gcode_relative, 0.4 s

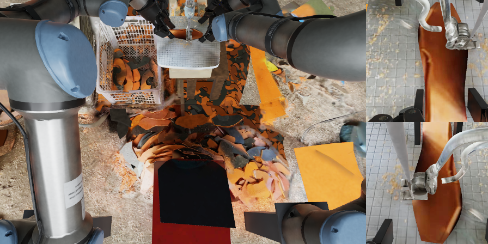R 731 -100 15, 2 62 -79, 100 -2 0, 87. L 735 12 14, -3 -57 -82, -100 4 1, 43. Camera 74 -9 758, 35 -2 -94, -2 -100 1

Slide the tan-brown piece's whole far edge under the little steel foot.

T1 G91 G1 X0.0 Y0.0 Z0.0 A0.0 B0.0 C0.0 S87.2
T2 G91 G1 X-1.5 Y-14.1 Z-0.2 A0.0 B0.0 C0.0 S32.8
